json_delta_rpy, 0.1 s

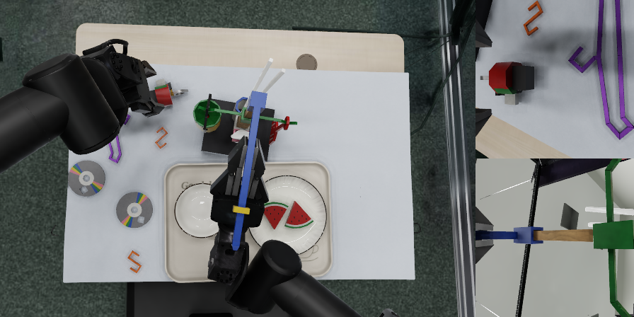R 342 -44 328, 81 -13 57, 15 99 0, 10. L 482 129 83, 9 -33 -94, 97 25 1, 64. Camera 298 16 867, 6 -8 -100, 1 -100 8

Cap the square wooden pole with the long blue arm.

{"right": {"position": {"x": -0.3, "y": 0.0, "z": -2.1}, "rotation": {"roll": 0.1, "pitch": 0.0, "yaw": -0.1}, "grip": 0.00}}
